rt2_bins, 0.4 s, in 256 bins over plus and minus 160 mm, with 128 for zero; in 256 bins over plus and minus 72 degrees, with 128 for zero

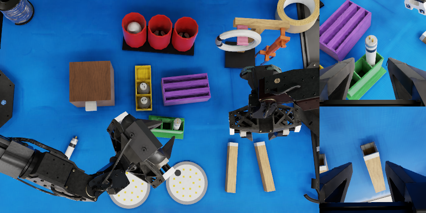R -96 -260 52, -33 -25 -91, 1 -96 26, 37. L -93 -14 152, 50 -66 -56, -77 -64 6, 36. Camera -145 21 757, 17 -4 -98, -1 -100 4

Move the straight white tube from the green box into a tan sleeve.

0 123 162 128 149 140 120 80 128 128 128 128 128 128 103
